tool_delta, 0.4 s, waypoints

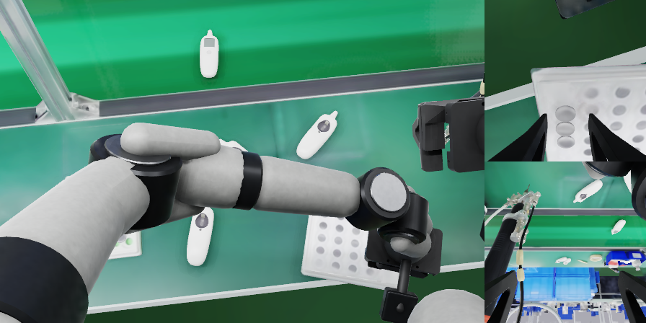R 237 498 292, -7 83 56, -99 0 -12, 89. L 228 805 233, 0 100 4, -98 -1 22, 36. Camera 860, 0 89 45, 100 0 0

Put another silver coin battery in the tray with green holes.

R500500500500500500499 L496497508500500499501
